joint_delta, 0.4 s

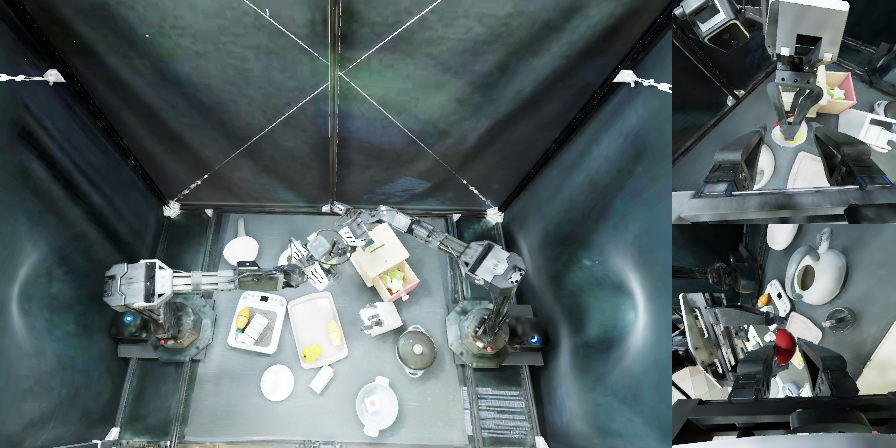R joints -40 14 5 57 59 -10, 180 4 189, -35 70 -63, 41 -49 -77, 27. L joints 11 1 21 52 30 -66, 178 7 198, 52 -60 -61, -76 -65 -2, 60. Camera -219 -10 1237, 44 0 -90, 2 -100 1

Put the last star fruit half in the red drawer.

R498497500500498502473 L495494502496510497501
